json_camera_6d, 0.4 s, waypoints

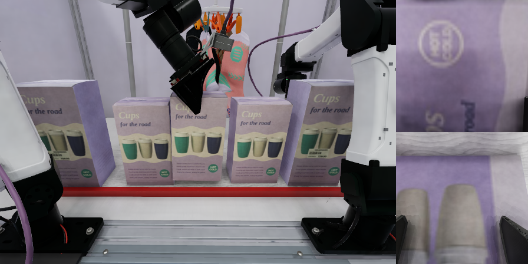R 306 25 563, 0 99 16, 100 0 -1, 76. L -2 -68 446, 60 73 33, 2 40 -92, 81. Camera 338, 0 -92 -39
{"right": {"position": [0.306, 0.025, 0.563], "rotation": [0.007, -0.162, 0.987, 1.000, 0.002, -0.007], "gripper": 0.076}, "left": {"position": [-0.002, -0.068, 0.446], "rotation": [0.796, -0.562, -0.223, 0.023, 0.396, -0.918], "gripper": 0.081}}

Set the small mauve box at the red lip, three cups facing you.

{"right": {"position": [0.306, 0.025, 0.563], "rotation": [0.008, -0.162, 0.987, 1.000, 0.003, -0.008], "gripper": 0.076}, "left": {"position": [0.006, -0.068, 0.446], "rotation": [0.775, -0.584, -0.241, 0.006, 0.387, -0.922], "gripper": 0.070}}
